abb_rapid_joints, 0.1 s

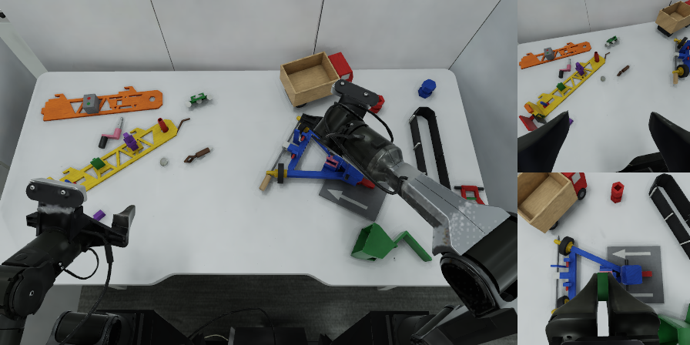R joints 37 102 -77 -31 59 76, 375 -155 182, 44 -21 -88, -46 -89 -2, 6. L joints -4 35 -37 -4 51 8, 195 271 258, 70 -11 -71, -19 -98 -3, 90. Camera 2 -3 847, 40 2 -92, 1 -100 -2
T_ROB_R: MoveAbsJ [36.7,102.1,-77.0,-31.2,59.1,76.3], vmax, fine, tool0;
T_ROB_R: g_MoveTo 6.2;
T_ROB_L: MoveAbsJ [-4.0,34.8,-36.5,-4.2,50.6,8.0], vmax, fine, tool0;
T_ROB_L: g_MoveTo 89.6;

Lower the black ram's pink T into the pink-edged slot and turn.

T_ROB_R: MoveAbsJ [36.4,103.2,-74.8,-32.8,56.9,77.6], vmax, fine, tool0;
T_ROB_R: g_MoveTo 0.0;
T_ROB_L: MoveAbsJ [-3.9,34.8,-36.5,-4.3,50.6,8.1], vmax, fine, tool0;
